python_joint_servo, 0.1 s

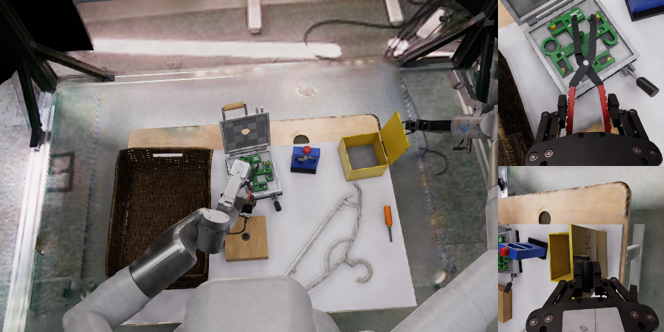R joints 72 56 -78 -39 73 54 48, 561 -455 194, 46 47 -75, 7 -87 -50, 12. L joints -26 26 57 -108 -77 46 56, 432 7 106, 59 -26 -76, -40 -92 1, 45. Camera 14 -5 1238, 41 -1 -91, -7 -100 -2
right.servo_j([1.258, 0.984, -1.355, -0.672, 1.269, 0.945, 0.832])
right.gripper.move(0.012)
left.servo_j([-0.462, 0.450, 1.002, -1.890, -1.344, 0.802, 0.972])
left.gripper.move(0.045)

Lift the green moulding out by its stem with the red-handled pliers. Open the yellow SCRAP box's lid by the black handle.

right.servo_j([1.259, 0.982, -1.355, -0.672, 1.269, 0.943, 0.832])
right.gripper.move(0.000)
left.gripper.move(0.043)
